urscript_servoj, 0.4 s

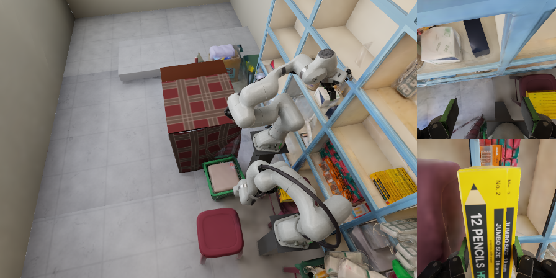R joints 119 96 6 -79 -60 80 89, 29 31 -336, 100 -3 5, -5 2 100, 60. L joints 9 -87 7 -165 3 106 13, 246 369 291, 48 4 -88, 0 -100 -4, 88. Camera -555 -489 1264, 5 53 -85, 100 -9 0
servoj([2.0714, 1.6812, 0.1052, -1.3781, -1.0433, 1.3885, 1.5502]) # right
rq_move(80) # right
servoj([0.1654, -1.5208, 0.1192, -2.8859, 0.0589, 1.8588, 0.2213]) # left
rq_move(0) # left

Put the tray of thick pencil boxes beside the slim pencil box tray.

servoj([1.9933, 1.3295, 0.0888, -1.8134, -1.0762, 1.4198, 1.6266]) # right
rq_move(194) # right
